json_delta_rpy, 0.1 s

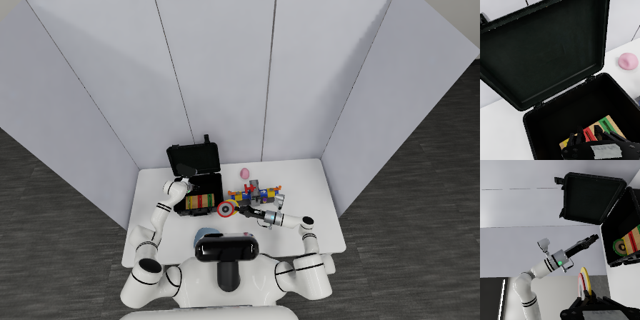R 336 -27 283, 29 96 0, 1 0 -100, 3. L 515 203 192, 49 -7 -87, -33 -94 -11, 24. Camera -125 -44 1376, 56 -1 -83, -4 -100 -2

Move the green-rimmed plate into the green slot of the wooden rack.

{"right": {"grip": 0.00}, "left": {"position": {"x": -6.4, "y": -2.2, "z": -3.7}, "rotation": {"roll": -0.9, "pitch": 1.3, "yaw": 3.1}}}
